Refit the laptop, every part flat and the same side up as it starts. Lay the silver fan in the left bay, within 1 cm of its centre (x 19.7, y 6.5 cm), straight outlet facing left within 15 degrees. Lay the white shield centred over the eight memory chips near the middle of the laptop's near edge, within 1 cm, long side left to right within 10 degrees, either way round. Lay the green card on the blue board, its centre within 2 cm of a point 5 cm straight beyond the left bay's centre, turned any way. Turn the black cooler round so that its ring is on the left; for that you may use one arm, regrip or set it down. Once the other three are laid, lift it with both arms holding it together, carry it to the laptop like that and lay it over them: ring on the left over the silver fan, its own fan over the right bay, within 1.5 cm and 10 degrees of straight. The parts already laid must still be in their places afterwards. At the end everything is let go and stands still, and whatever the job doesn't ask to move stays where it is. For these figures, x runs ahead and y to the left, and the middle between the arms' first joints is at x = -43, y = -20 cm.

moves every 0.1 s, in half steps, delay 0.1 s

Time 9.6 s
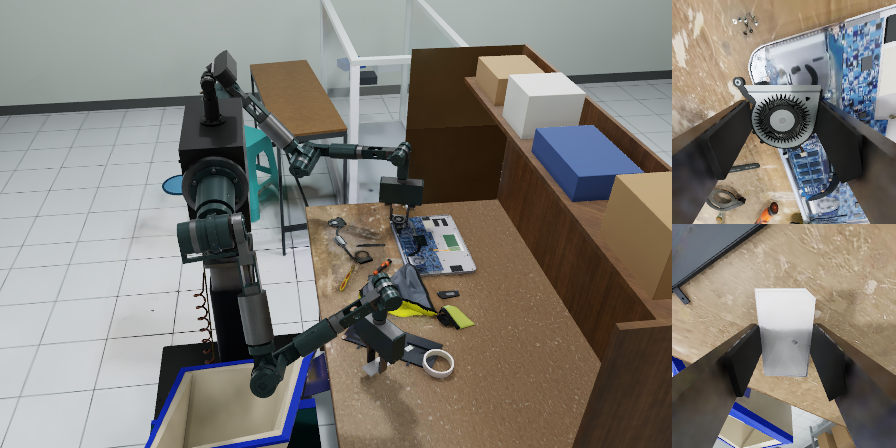C534 R527811539501600499562499422039e459777506 L559810716500600503600500491049e477750732

L527484522494470499500e518472504
L514492512498482500500e510484503
L505496505e502496502
hold
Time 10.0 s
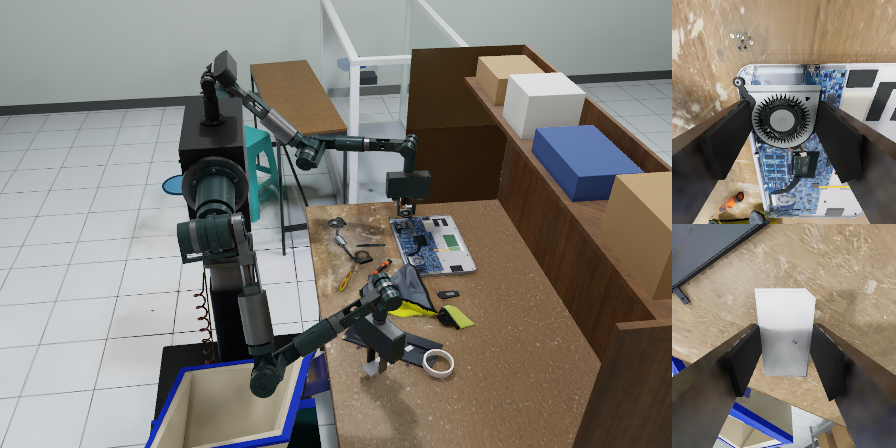C534 R527811539501600499562499422039e459776506 L564807721500600500599500510049e480744733

hold
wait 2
R498500512502502502500e503502506
R496498542505508505500e513504524
R495494580511514508500e524506546
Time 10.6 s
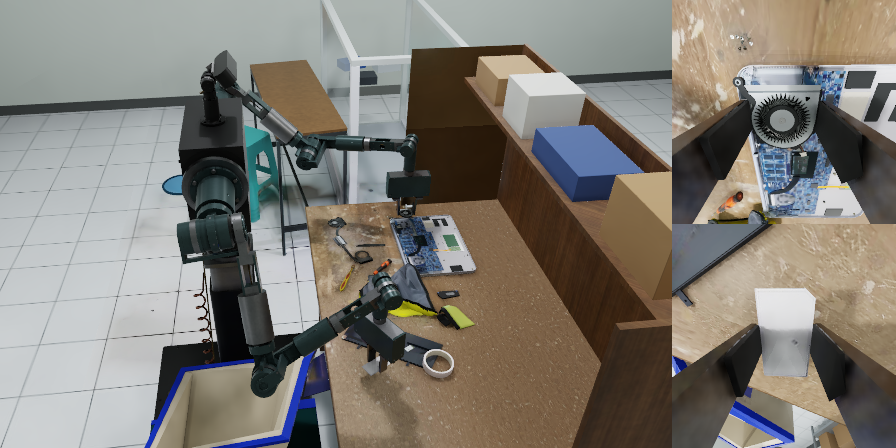C534 R527810540500600500560500420039e460777507 L564807721500600500599500510049e481744733

R492488616513518510500e533506567
R487478642512522514500e541502582
R483466655512520514500e546494591
R479454657508518513500e548488595
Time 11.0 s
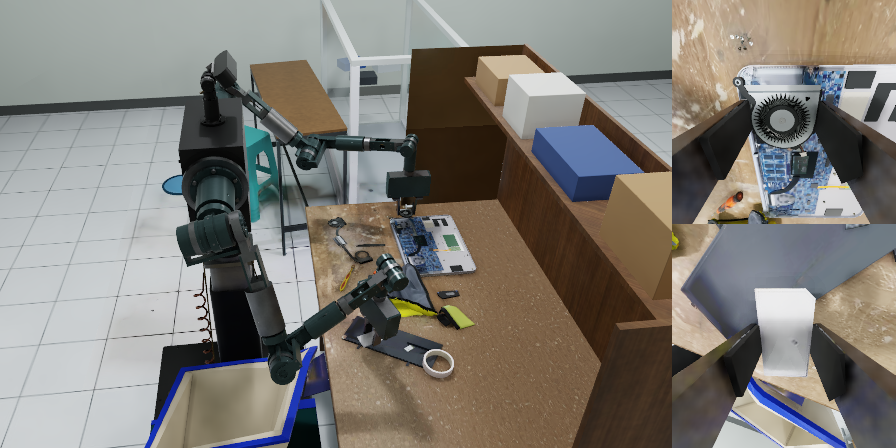C534 R524807566492599510546512412039e467777521 L564807721500600500599500510049e481744733

R472446650504516513500e546480595
R470444631501514510500e540476588
R473448607499510506500e532476575
R479458582500506502500e523478556
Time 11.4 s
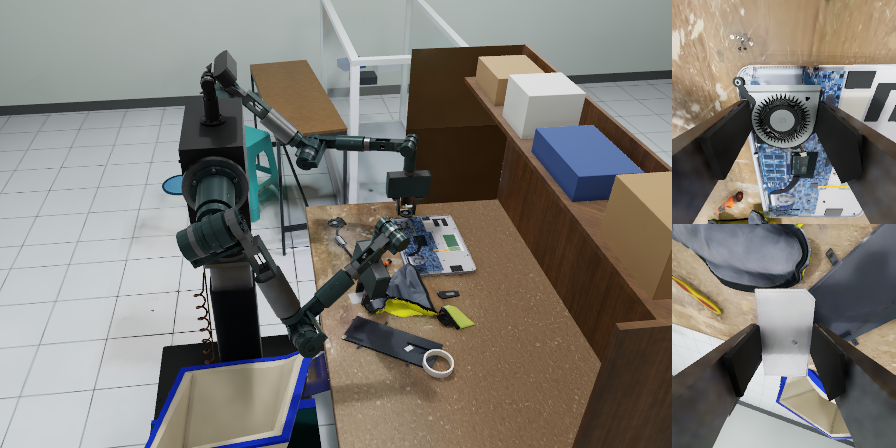C534 R518796596484598513533518407039e476773540 L564807721500600500599500510049e481744733

R485474548500504502500e514486534
R494490517e504494515
R499498504
hold
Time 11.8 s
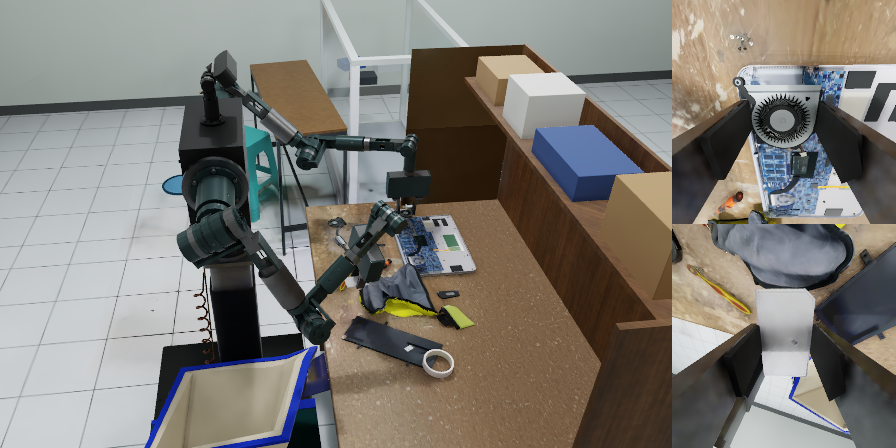C534 R515792604483598513531518407039e479771547 L564807721500600500599500510049e481744733

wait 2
R498504516e501498508
R492520557498504502500e502492531
R479538610494510503500e500486559
R464552644490512501500e499478579
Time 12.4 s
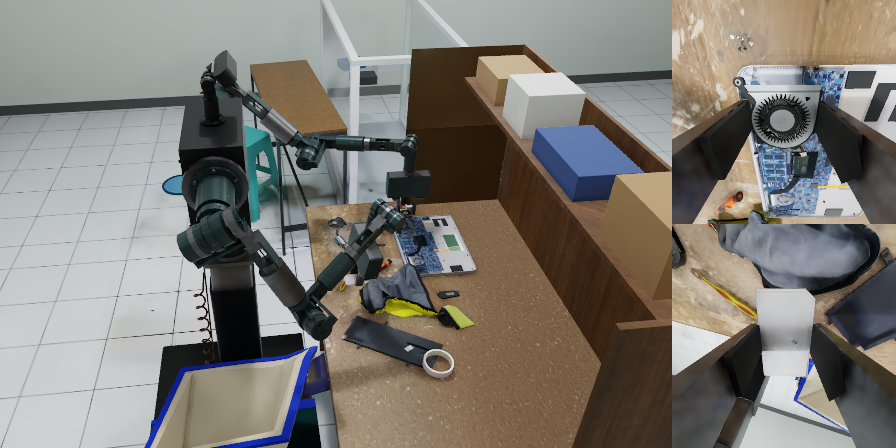C534 R514795613482598512527517405038e479769552 L564807721500600500599500510049e481744733

R450560663488512496500e496470588
R442564656487512490500e494464590
R443560638486510484500e492460586
R448554614487508480500e489460577
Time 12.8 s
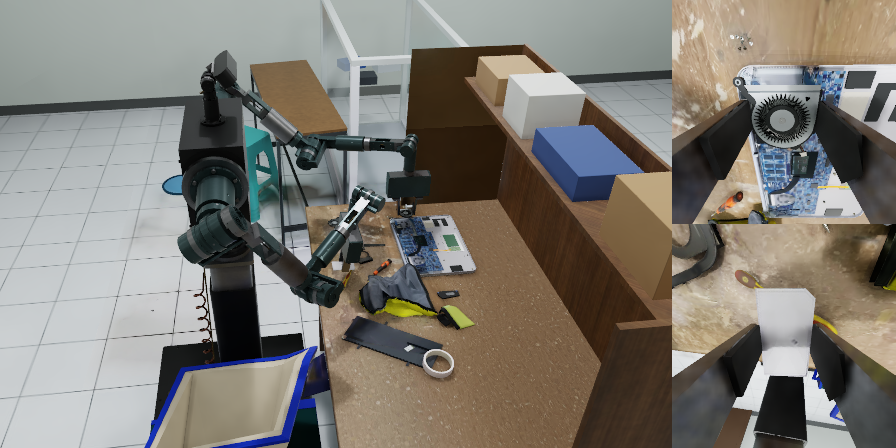C534 R502811649490599504516505401038e478763570 L564807721500600500599500510049e481744733

R463542578490506483500e490468557
R480520546496502487500e493480533
R494504517e498492514
R497500504
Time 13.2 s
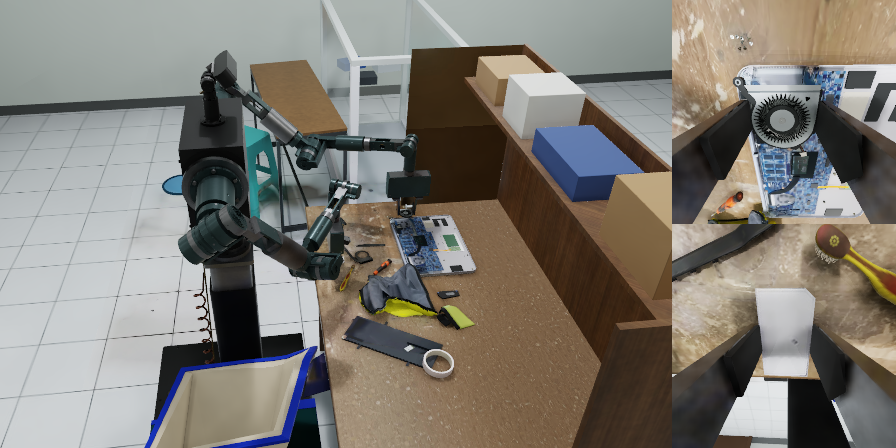C534 R497816661500600500514500401038e476758580 L564807721500600500599500510049e481744733

hold
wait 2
R500506500 L500504500
R500510500 L500510500
R500512500 L502514500
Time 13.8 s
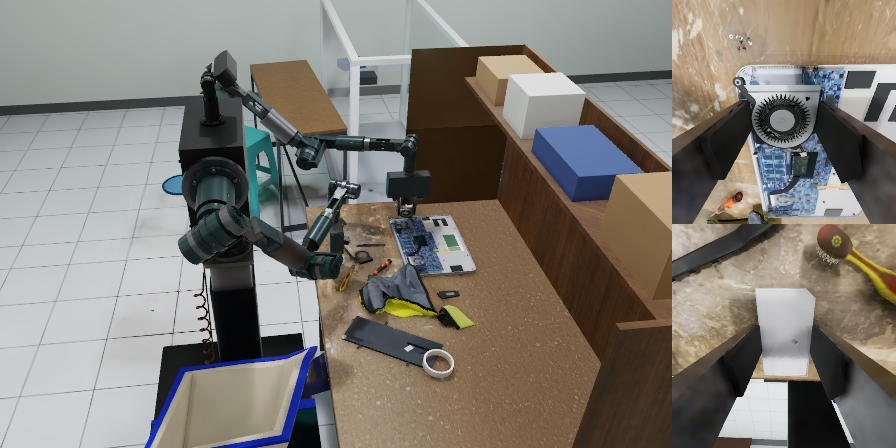C534 R498817661500600499514499401038e476757580 L564808721500600500599500511049e481744733

R500514500 L502516502
R500512500e515494492 L502514502e500498516
R500508500e519490491 L502508500e502498518
R505504497 L501508504
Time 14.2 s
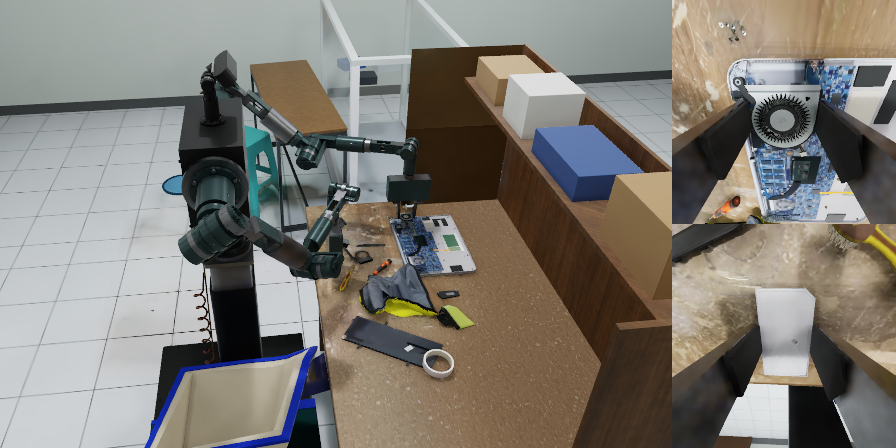C534 R497819661500600500514500401038e477757579 L564811720500600499599500510049e481743734

R500504498 L500510502
R500504500 L500510502
R500504500 L500510500
R500504500e513492496 L502508500
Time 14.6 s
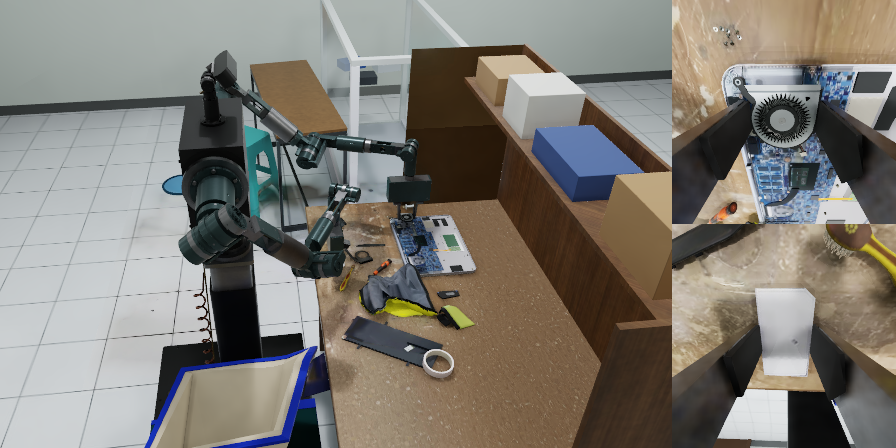C534 R498820661500600499514499401038e478756579 L565812721500600500599500511049e481743735

Re515490494 L502506500e500496514
R504500499 L500506500e500498516
R500502498 L499504504
L500504502
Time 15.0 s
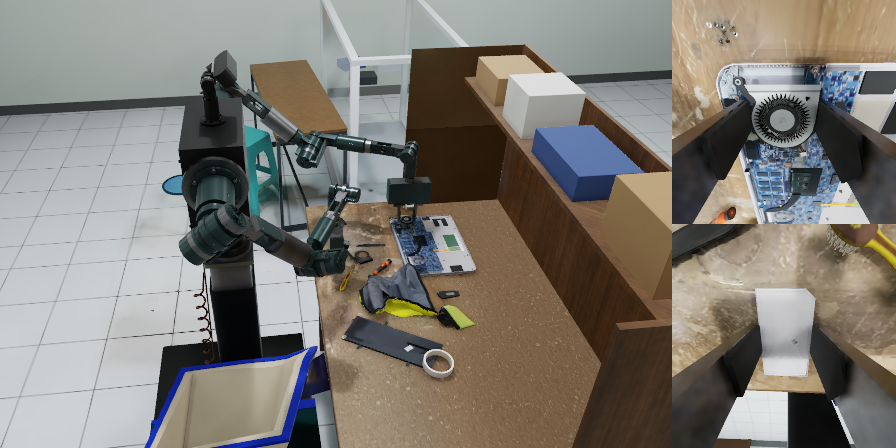C534 R497821661500600499514499401038e480755578 L565814721500600499599500511049e481742736

L500506500
R500502500 L500506500
Re513492496 L500504500
Re515490496 L500504500
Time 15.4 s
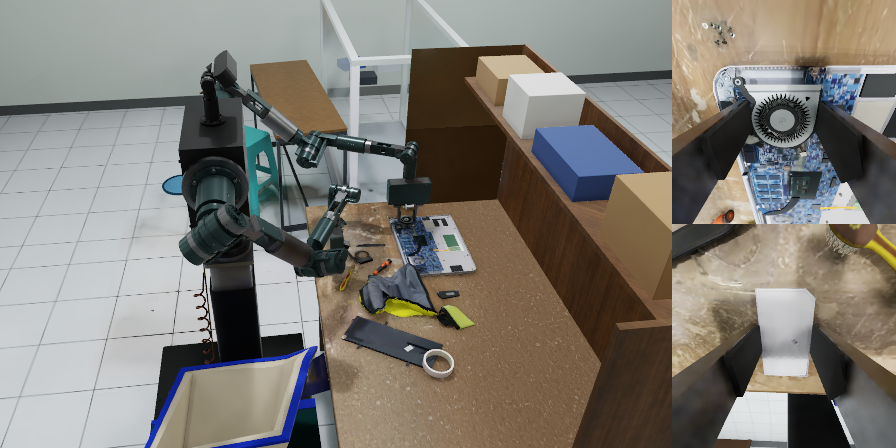C534 R497821661500600499514499401038e480755578 L565815721500600500599500511049e481742737

R504500499
L500504500e500496514
L500504500e502496514
L500504502
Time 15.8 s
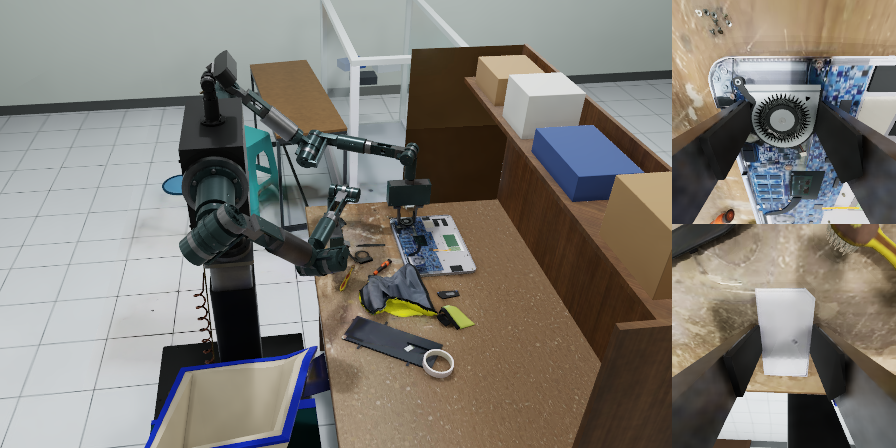C534 R497821661500600499514499401038e481755578 L565816720500600499599500510049e482742737

L500506502
L500506500
Re513490496
Re512492498
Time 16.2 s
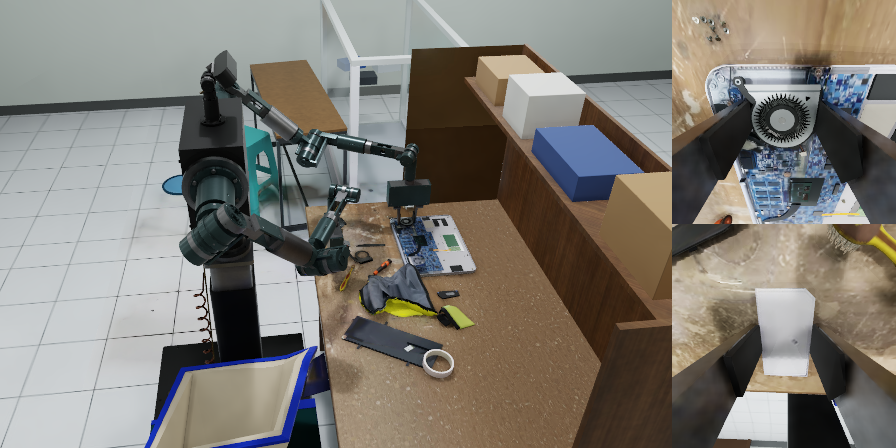C534 R497821661500600500514500401038e482754578 L565817721500600499599500511049e482741738

hold
hold
hold
hold
